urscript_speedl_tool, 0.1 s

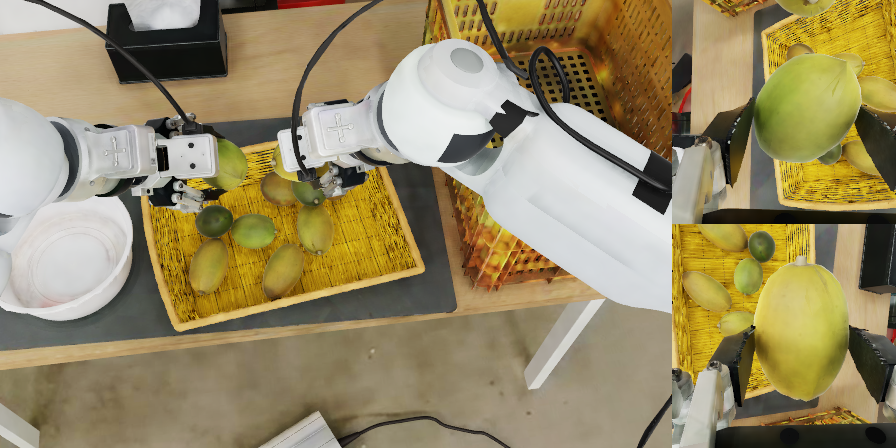R -35 680 454, -42 82 39, -19 -49 85, 59. L -138 679 441, 44 76 47, 7 50 -87, 62. Camera 1003, 0 88 47, 100 0 0

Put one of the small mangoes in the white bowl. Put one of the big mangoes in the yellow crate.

speedl(in_tool([-0.169, 0.000, -0.056, 0.12, -0.21, 0.01]), a=5) # right
rq_move(125) # right
speedl(in_tool([-0.197, 0.037, -0.029, -0.17, -0.07, 0.06]), a=5) # left
rq_move(117) # left
